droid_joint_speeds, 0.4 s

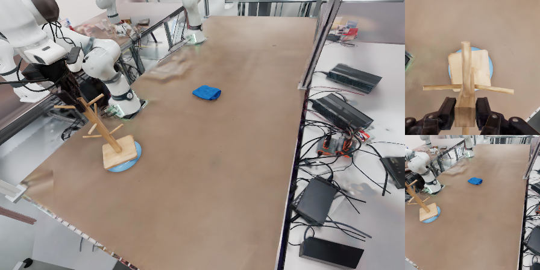R joints 14 -57 -49 -135 -39 88 -60, 316 208 344, 0 -1 -100, 73 68 0, 25. Camera 588 880 734, -55 -35 -76, -41 91 -11

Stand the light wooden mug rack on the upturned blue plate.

[0.01, -0.01, 0.00, 0.00, -0.01, 0.00, 0.01, 0.38]
